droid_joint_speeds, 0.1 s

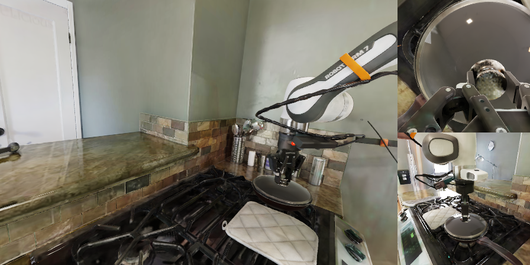R joints -12 -13 -18 -144 -5 134 9, 387 -225 147, 0 0 -100, 60 80 1, 41. Camera 289 409 407, 61 -77 -20, -77 -63 7

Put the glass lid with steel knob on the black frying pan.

[0.00, 0.00, 0.00, 0.01, 0.00, -0.01, 0.00, 0.99]
